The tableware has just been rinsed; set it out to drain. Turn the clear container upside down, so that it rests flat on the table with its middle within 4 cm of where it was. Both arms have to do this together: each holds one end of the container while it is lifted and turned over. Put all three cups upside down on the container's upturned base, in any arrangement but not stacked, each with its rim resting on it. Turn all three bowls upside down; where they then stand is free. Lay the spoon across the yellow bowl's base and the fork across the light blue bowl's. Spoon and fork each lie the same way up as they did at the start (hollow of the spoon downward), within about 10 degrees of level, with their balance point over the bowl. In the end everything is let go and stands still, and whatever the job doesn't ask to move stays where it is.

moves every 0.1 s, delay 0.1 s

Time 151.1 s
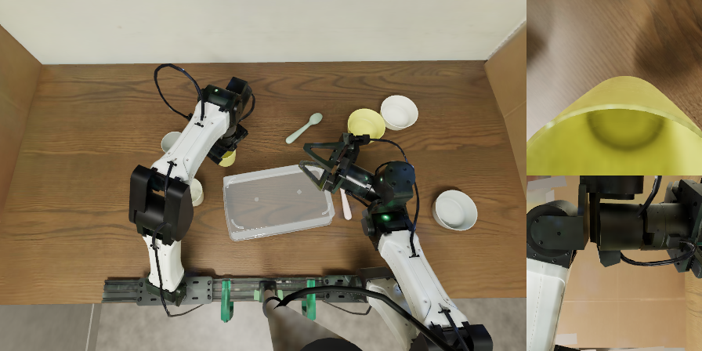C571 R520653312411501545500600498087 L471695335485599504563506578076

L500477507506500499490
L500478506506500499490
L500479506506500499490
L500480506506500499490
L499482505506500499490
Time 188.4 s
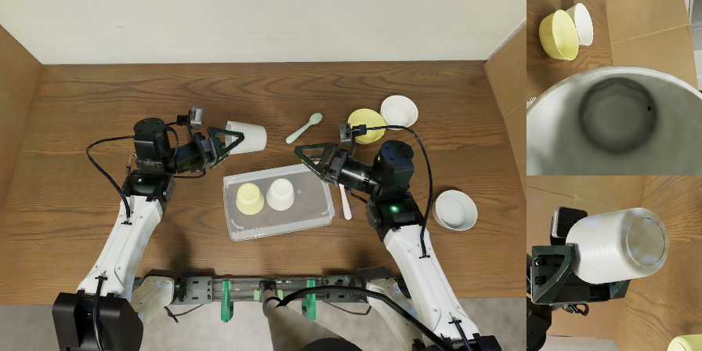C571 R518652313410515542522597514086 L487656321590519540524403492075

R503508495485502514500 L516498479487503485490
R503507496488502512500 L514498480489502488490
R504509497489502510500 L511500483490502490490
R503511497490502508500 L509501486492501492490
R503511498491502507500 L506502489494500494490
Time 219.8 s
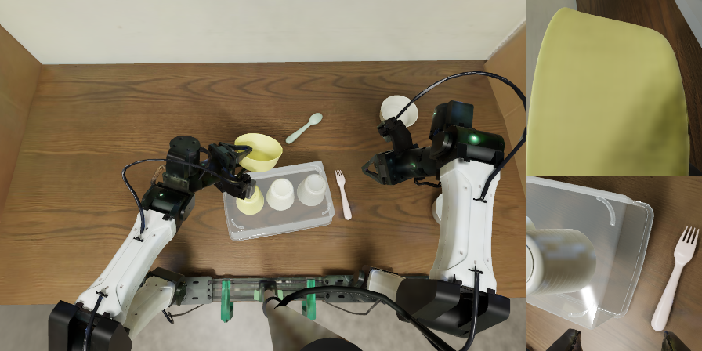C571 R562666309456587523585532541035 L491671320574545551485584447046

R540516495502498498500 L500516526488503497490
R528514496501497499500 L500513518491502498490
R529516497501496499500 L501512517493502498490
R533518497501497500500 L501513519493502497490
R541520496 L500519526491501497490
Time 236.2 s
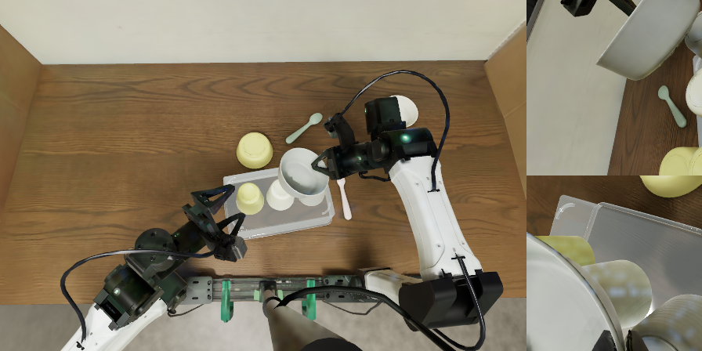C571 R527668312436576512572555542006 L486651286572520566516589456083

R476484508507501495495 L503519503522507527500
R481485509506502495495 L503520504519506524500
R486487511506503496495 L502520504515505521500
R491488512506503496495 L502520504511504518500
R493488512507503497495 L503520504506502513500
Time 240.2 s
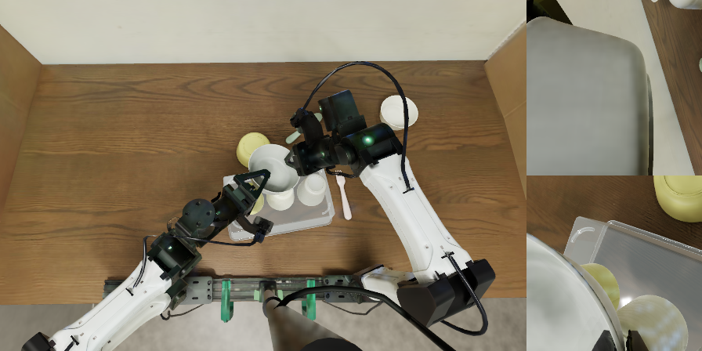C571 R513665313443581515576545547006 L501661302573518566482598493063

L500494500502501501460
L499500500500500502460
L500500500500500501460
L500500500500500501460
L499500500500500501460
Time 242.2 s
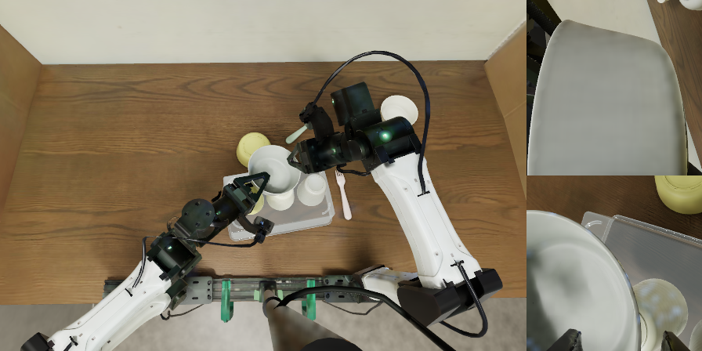C571 R518654311443580516577546544035 L501660301573518566482598494046

R528473503503499500500 L490500494497499500490
R521482504 L491499493
R520499513502499500500 L484494493498498493490
R523516518500500499500 L477493492497497488490
R528522520498501498500 L473497490495497486490
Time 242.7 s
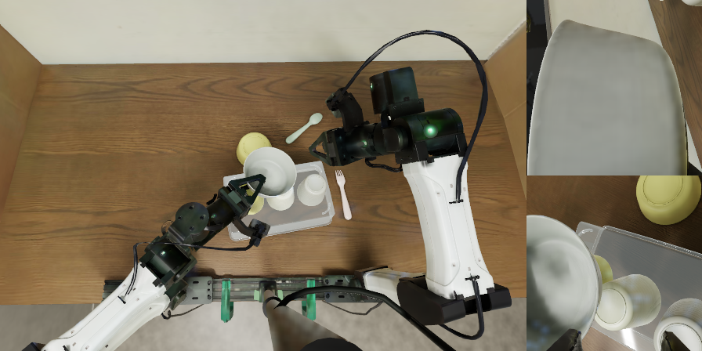C571 R529645314444580523579543544035 L496657299572514568486599495046

R528526521498501498500 L473506488491499487490
R528531522498501498500 L474514488488500488490
R530534522498501498500 L474517487487501487490
R520529514497500499500 L485514489489502490490
R519529514497500499500 L485516488488503491490
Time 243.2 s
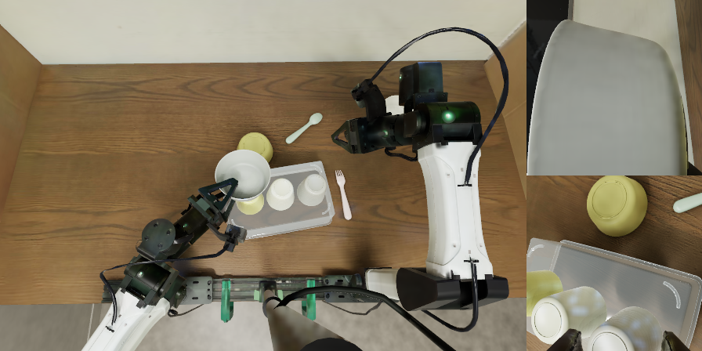C571 R542651323449581530583539539035 L483657296569507572502599489046

R522529517498500499500 L481519488486503491490
R530534521497502499500 L475521487485503490490
R520531514496501500500 L487515487489505491490
R520531513496500500500 L492518485488507493490
R523530515497501500500 L490524485485507495490
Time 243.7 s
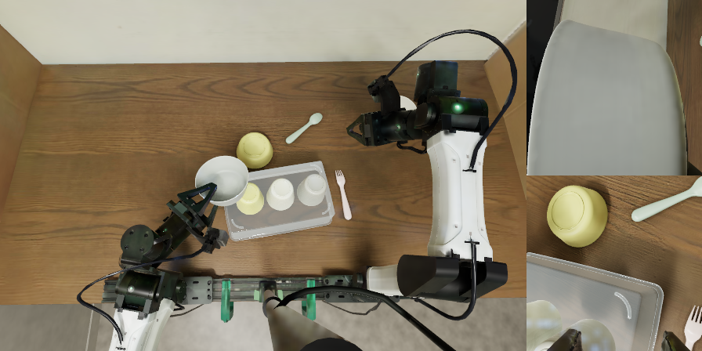C571 R552656330452581534586536537035 L473662294568510573511597477046

R530534520497503499500 L483528486483505496490
R520531513496501500500 L493517486490507496490
R520532511496501500500 L498514486493509499490
R524532514497502500500 L497518486491508502490
R531536518497503500500 L491522489489506504490
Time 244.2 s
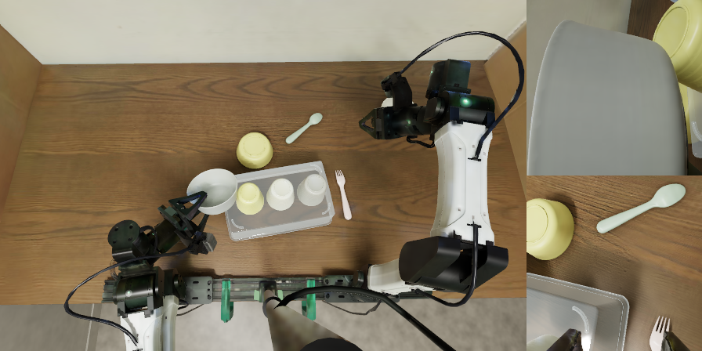C571 R563661338456580540589532533035 L466675291567525570515587454046

R521534511495501500500 L495506492498506504490
R520533512495501500500 L499503495501507507490
R523532515497502500500 L501507495499506509490
R532535520498504499500 L499515496495504510490
R523529513497502500500 L498510499498502508490
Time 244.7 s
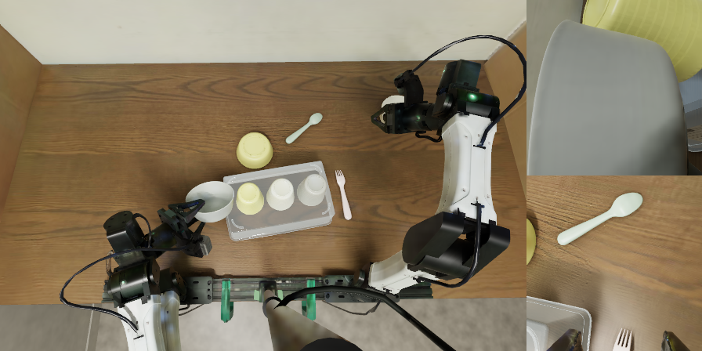C571 R574669346459581543591531528035 L464682289567539564507582443046

R523527513497502499500 L499502500490496496490
R526526517499502498500 L500497500480489484490
R534528522500504498500 L501496499471483474490
R525525515499503498500 L502495499476486477490
R525525515499503498500 L502494498474485475490
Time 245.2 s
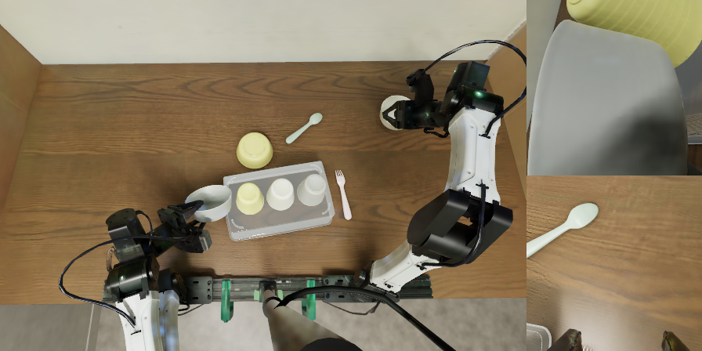C571 R584677352463581546593530523035 L463684289564543564524568430046

R527524518500503498500 L502494498471483472490
R534529522500504498500 L502494499467480467490
R526527514498503499500 L503494499474485474490
R525527514498503498500 L503494499473484473490
R528525518499503498500 L502494499470482471490
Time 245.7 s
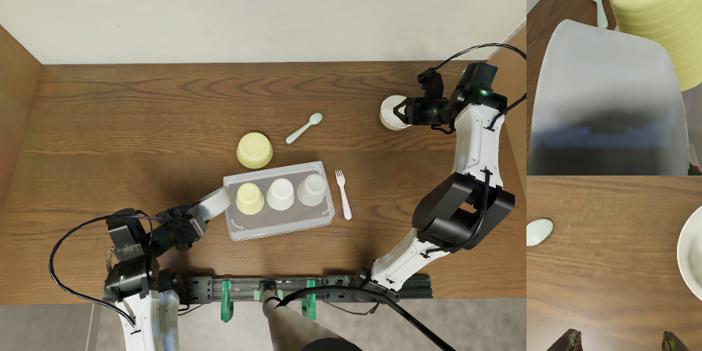C571 R593682359467580549594528518035 L463685289565543563554532422046

R535528522500504497500 L502493499466479467490
R527527514498503498500 L502493499474484474490
R526529513498504499500 L502493499474484473490
R528527517500504498500 L502493499471482471490
R534530521500505498500 L502493499467480467490
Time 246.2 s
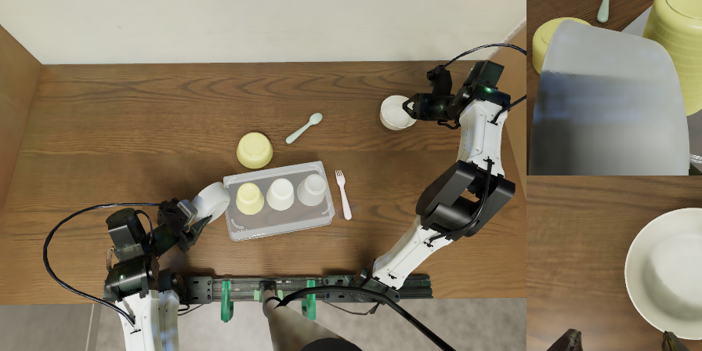C571 R604687367472579555596524515035 L463685289564543563574486434046

R526529513497504499500 L502493499475485474490
R526531513497504499505 L502493499473484473490
R528530517499505499505 L502493499471482470490
R534533520500506499500 L502493499466479466490
R534542517499507499500 L502493499460475460490
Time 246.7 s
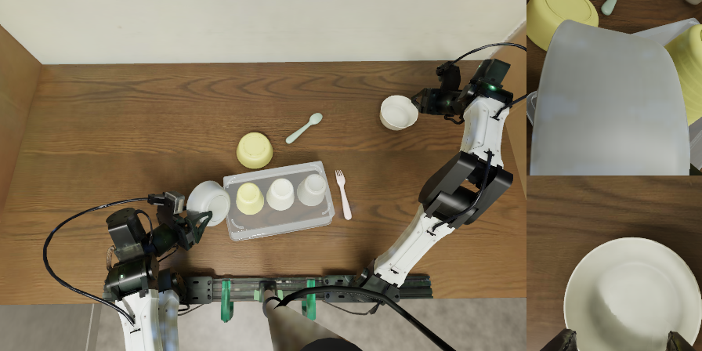C571 R615693375478578558597520511039 L463685289565544563574443464046

R531548514498508499500 L502493499455471455490
R520541508497507500500 L502493499464477464490
R511536503496506501500 L493495500475483476490
R506531500497505501500 L484497501486489488490
R504528498497504501500 L477505507490492493490
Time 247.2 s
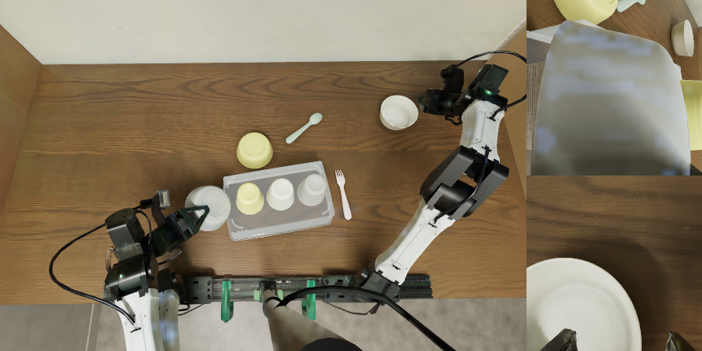C571 R624700381485576563599516505039 L460686288562547563549414516046

R500532493494503503500 L476509510494497496490
R498530492493502503500 L482509508496500498490
R498528492494502503500 L487507508499502498490
R498527493494501503500 L490505509501502498490
R498528493494501503500 L491505509500502498490
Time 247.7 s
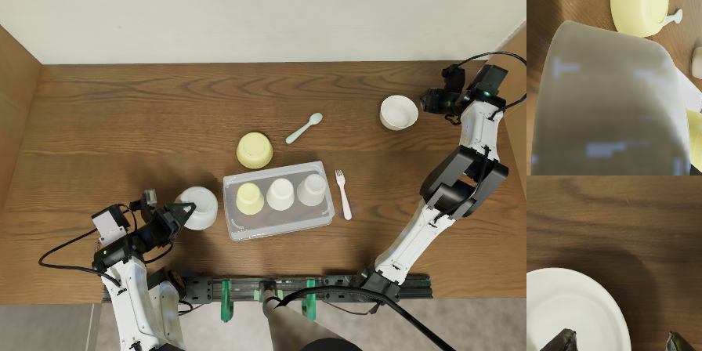C571 R624702381485576563599516503039 L452694291561553560543415531046

R498524494495501503500 L493503508500501497490
R498519494496501502500 L493500508501501498490
R499512497497501502500 L494497508
R501503500 L496497507502501498490
R501498501 L497498507502501498490
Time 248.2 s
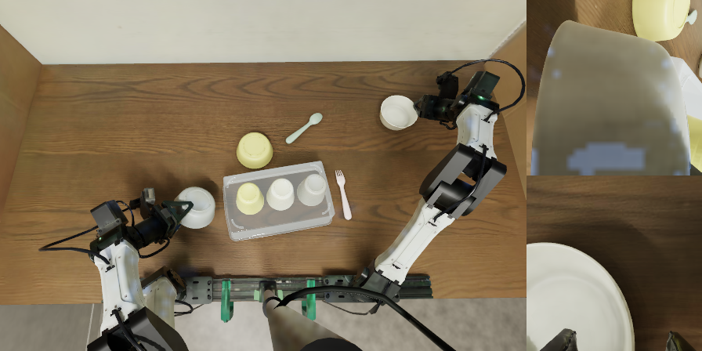C571 R623709378484579559598519501039 L450699293563554556541416535046

R501495502 L497499507501501497490
R501494502 L498499507501501497490
R501494502 L498496506
R502494502 L499493506503500498490
R502494502 L499492505503500499490
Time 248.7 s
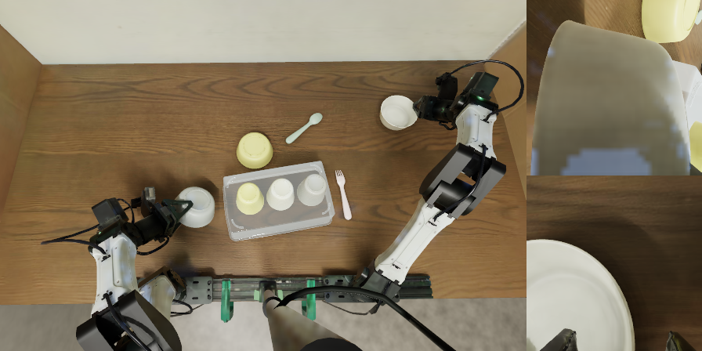C571 R623709378484579558598519501039 L449701294564555554540416537046

R501495502 L500492504503500498490
R500499500 L500492504502500498490
L500492504502500498490
L500492503
L501495502
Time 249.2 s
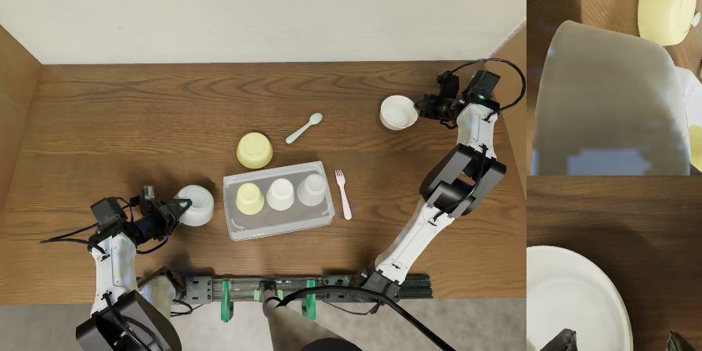C571 R623708379484579559598519501039 L449700295564554555540416536046

L501497500
hold
hold
hold
hold
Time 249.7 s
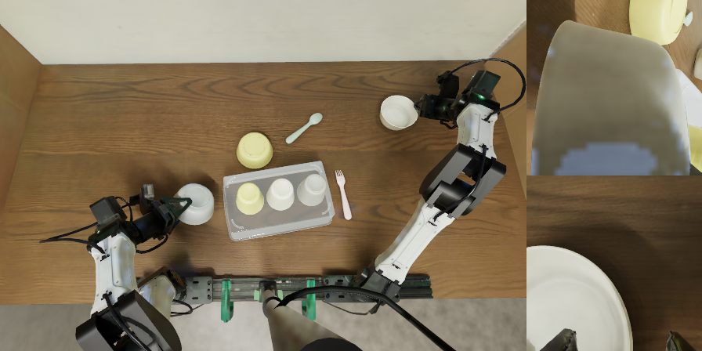C571 R624708379484579559598519501039 L449699295565552556539415535046

hold
R499507497 L499506500
R498515495498500500500 L499511500
R497527494 L500521497498500501490
R497534496 L502531494496500500490
R498535496 L505536490494500499490
R497536495497500501500 L506535488493500499490
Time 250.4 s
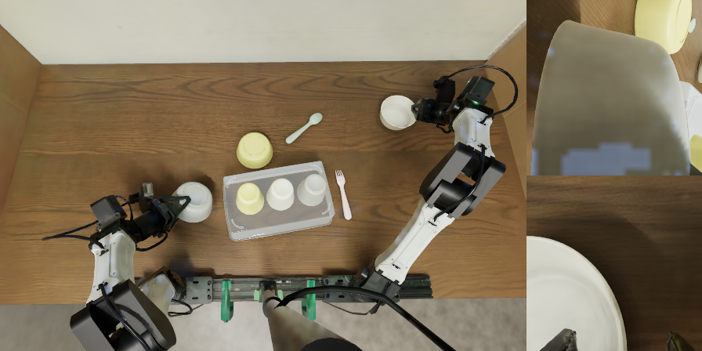C571 R624715379485578560598518501039 L447704297564552557540415533046

R497528495497500501500 L505528488494500500490
R497521495497500501500 L505523489495500500490
R498515496497500501460 L504518489496500500534
R498513497498500501460 L503516488496500500534
R498513497498500501486 L501516486496500500526
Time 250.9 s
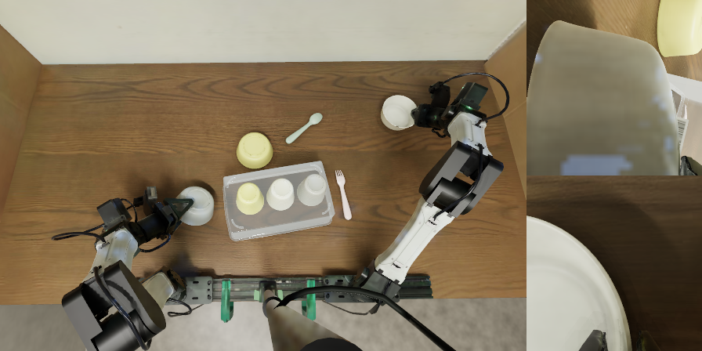C571 R623718378484578560598520501007 L447709296564553556539415535078

R498514497497500500494 L500517485497501500500
R499514497497500500494 L498518483497501501500
R499514497497500500494 L498518483
R498514497 L497517484500503502500
R498513497 L498516485500504502500
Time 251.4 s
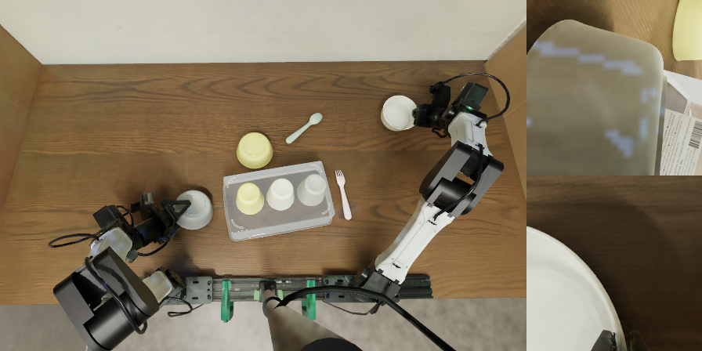C571 R623718378484578560598520501007 L444713293563554556537416539079

R498502497 L496511485501504503500
R498491498 L492506485502504504500
R499476499499499500494 L487503486503504505500
R501461502 L485504486504505506500
R503456506503499497495 L489505488504506507500
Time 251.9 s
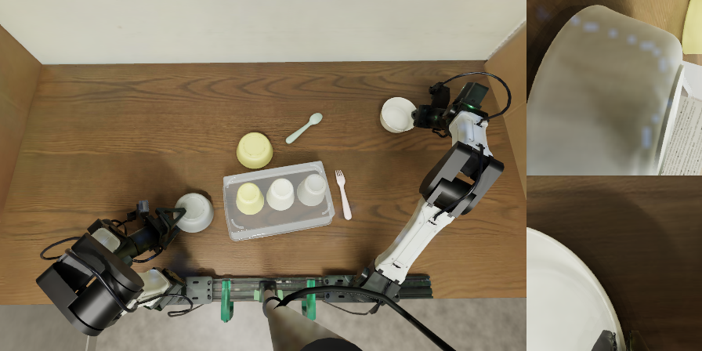C571 R622718375481582555597523499006 L440714288564552557533415541079

R505446511507499496495 L490506487504506507500
R504440512508499496495 L491505485502506506500
R503446511508499496495 L493497487501505505500
R504451512508499495495 L497488489501506506500
R502457509508499496495 L498481492502506506500
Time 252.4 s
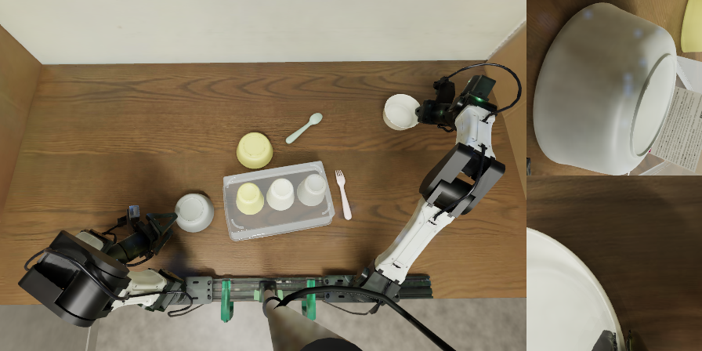C571 R623713376482582554598522499006 L437711285565551556533414540079

R502458509508498496495 L497479494502505507500
R501459509508498496495 L497483494502504507500
R501459509508498496495 L498487494501504506500
R501461508507498497495 L499493494500504505500
R500467507506499498495 L500495495500504504500
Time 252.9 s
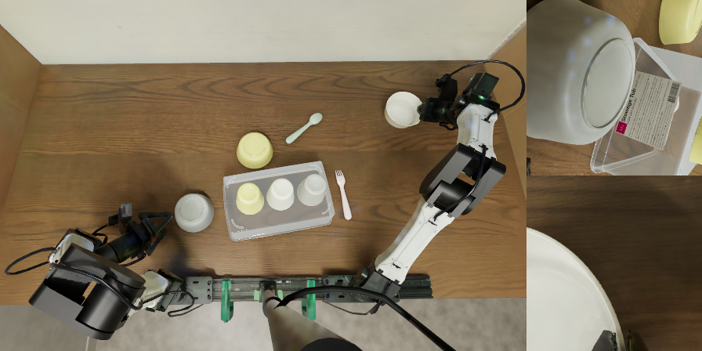C571 R624708377484581556598520500006 L435702284564552557536415538079

R499480505504499499495 L500496495500503504500
R497495501 L500495495500503504500
R497505500 L500495495500503504500
R497507499 L501495495500503504500
R497507499 L501495494500503504500
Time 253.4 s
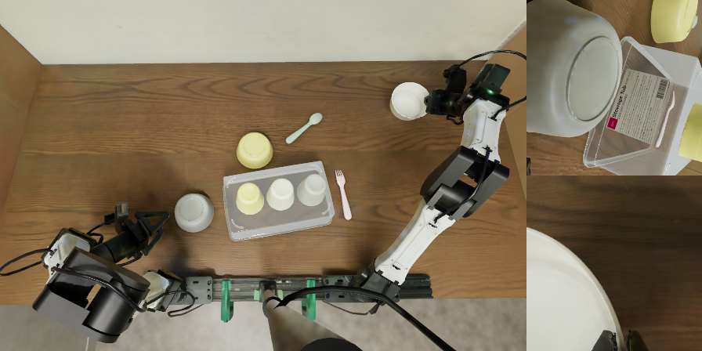C571 R624701379485579560598518501006 L435699284564552557536415537079

R498507500 L501498495500503504500
R498507499 L500501495500503504500
R499507499 L501503495499503503500
R500506499 L502503495499503503500
R500506499 L502503495499503503500
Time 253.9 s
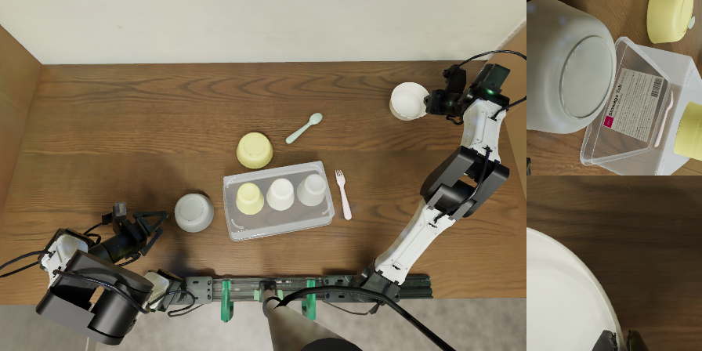C571 R624701379485579560598518501006 L434697283563552557537415537079

R499506499 L502503496499503503500
R500506500 L502503496499503502500
R500506500 L502502497
R500505500 L502501498
R500505500
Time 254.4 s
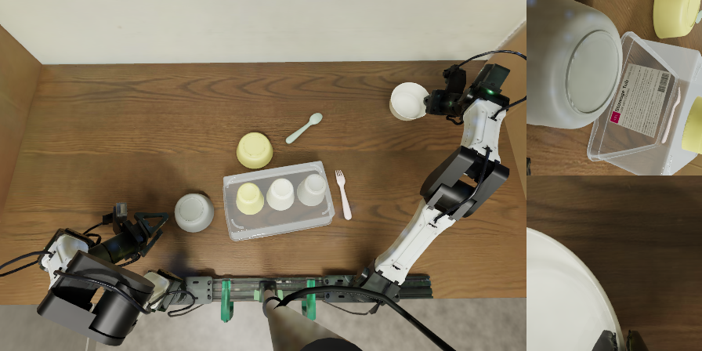C571 R624701379484579560598519501006 L434698282564554555540416537079

R500505500
R500505500
R500503500
hold
hold
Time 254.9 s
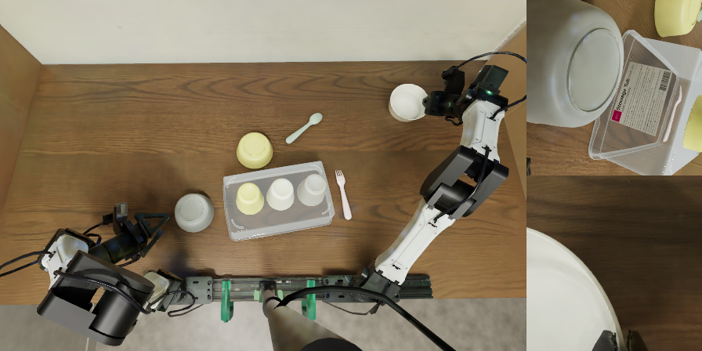C571 R624702378484579559598519501006 L434698282564554555540416537079

hold
R494497496500499500495 L506496501502501500500
R487495493500498501495 L511491503504503501500
R476490485499497502495 L520484505508505502500
R466478483500496502495 L527478506511505502500
R462462485503494500495 L529476506511504500500
R459455487505494500495 L532476505511503498500
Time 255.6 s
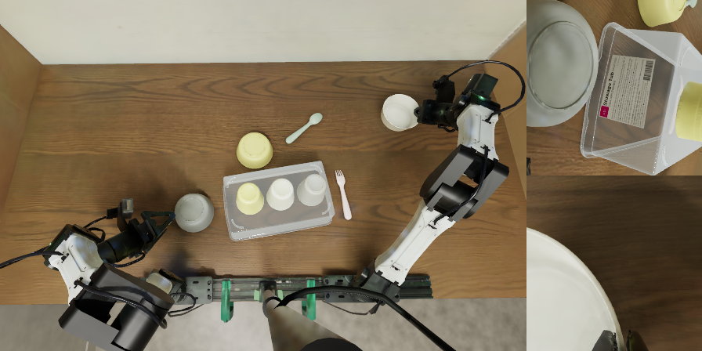C571 R616706372479582553597524502006 L441691284564554555550417523079

R459459484504494501495 L533476505510502496500
R458466481503494502495 L534475505510502495500
R469475485502496502495 L524482504506499494500
R469476484502496502495 L524483503505499492500
R466475481501496502495 L527481503505499492500
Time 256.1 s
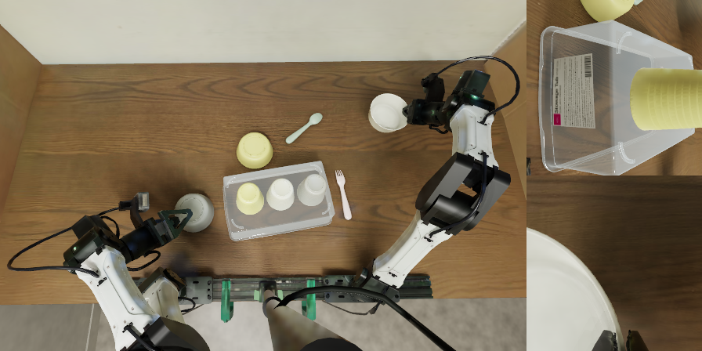C571 R603697366473581552596526509006 L452682285565548559556418505079

R459473478501495503495 L533477502506500493500
R467473484502496502495 L525483500500498490500
R467474483502496503495 L525486497494497487505
R465477479500497503495 L526489500495498489505
R459477475499496504495 L530484499499499492500
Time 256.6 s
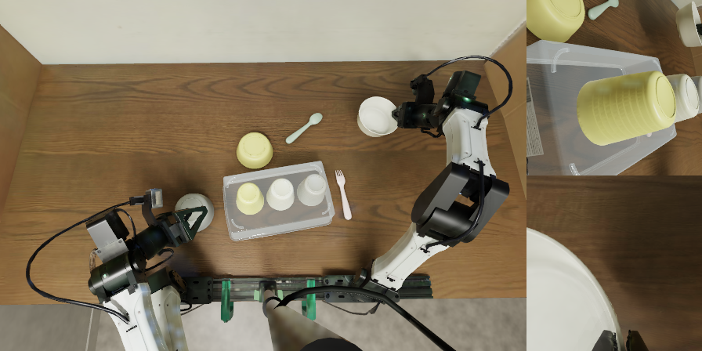C571 R591692360468581549595529514006 L464671286568537563559422482083

R467478482501497503495 L519495499492495491500
R468477482501497503495 L515498503490493493500
R466479479500498504495 L517496507495493496500
R459478475499497505495 L522489508501494498500
R468480481500497504495 L511497510498491499500
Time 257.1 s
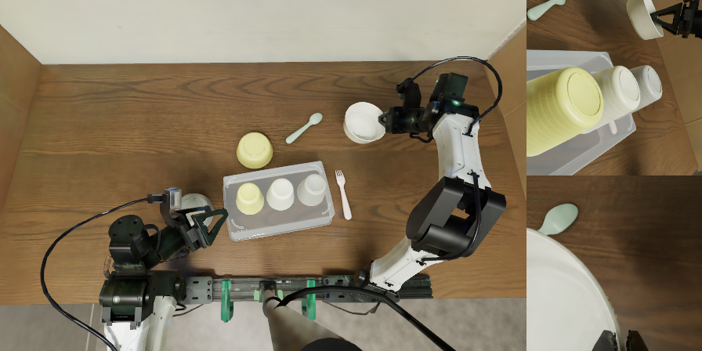C571 R578687353462581545593533519006 L477662283576528559553421470083

R468480480500497504495 L508498514498489500500
R466482478499498504495 L511493515502490501500
R459480474499497505495 L518487514505492502500
R468481480500498504495 L510492515503491502500
R470481479500498504495 L503492516502490502500
